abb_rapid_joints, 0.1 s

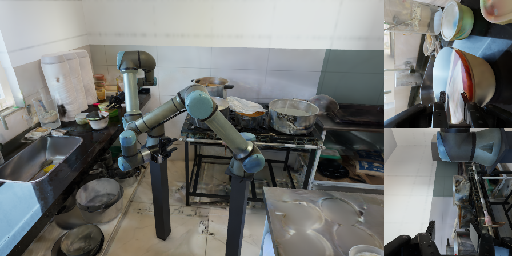R joints -148 -49 80 -31 -123 -269, -196 32 235, 91 -42 0, 0 0 -100, 53. L joints 128 -65 103 -86 -37 132, 141 861 179, -81 38 -45, 41 -19 -89, 23. Camera -1238 -620 947, 79 42 -45, 46 -89 0
T_ROB_R: MoveAbsJ [-148.1,-48.9,80.0,-31.2,-123.3,-268.9], vmax, fine, tool0;
T_ROB_R: g_MoveTo 53.0;
T_ROB_L: MoveAbsJ [128.4,-65.4,102.5,-85.6,-36.9,132.3], vmax, fine, tool0;
T_ROB_L: g_MoveTo 23.3;

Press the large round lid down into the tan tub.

T_ROB_R: g_MoveTo 52.1;
T_ROB_L: MoveAbsJ [136.3,-71.8,106.0,-105.0,-45.6,154.1], vmax, fine, tool0;
T_ROB_L: g_MoveTo 0.0;
